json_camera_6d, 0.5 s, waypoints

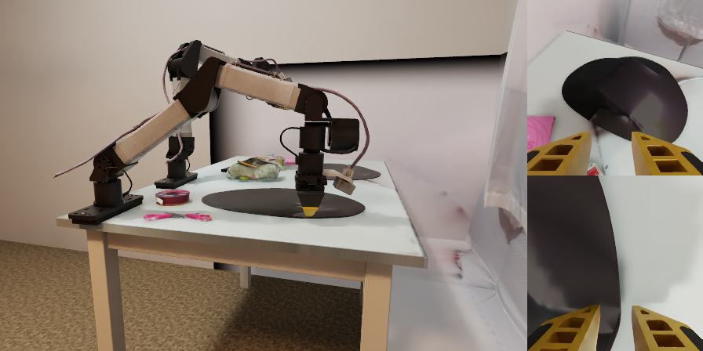R 105 79 793, -2 98 18, -5 18 -98, 23. L 97 -277 1388, 83 52 19, 12 17 -98, 29. Camera 243, 0 -98 -18
{"right": {"position": [0.105, 0.079, 0.793], "rotation": [0.999, 0.026, -0.046, -0.049, 0.176, -0.983], "gripper": 0.023}, "left": {"position": [0.097, -0.277, 1.388], "rotation": [0.544, -0.835, -0.080, 0.116, 0.170, -0.979], "gripper": 0.029}}

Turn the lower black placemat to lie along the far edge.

{"right": {"position": [0.104, 0.081, 0.792], "rotation": [0.999, 0.031, -0.045, -0.049, 0.176, -0.983], "gripper": 0.012}, "left": {"position": [0.098, -0.278, 1.388], "rotation": [0.545, -0.834, -0.080, 0.117, 0.170, -0.978], "gripper": 0.030}}
